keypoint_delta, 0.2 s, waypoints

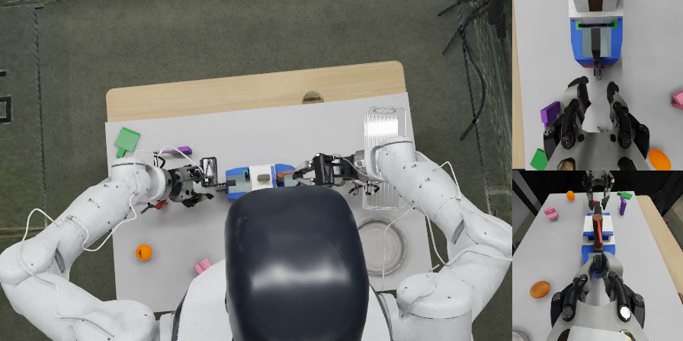R 101 1527 240, -93 35 -9, -10 0 100, 11. L -121 1563 217, 64 76 7, 10 0 -99, 31. Camera 1625, 0 99 16, 100 0 0

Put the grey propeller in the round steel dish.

R500499499498500512501500491 L505531501515487495514487504
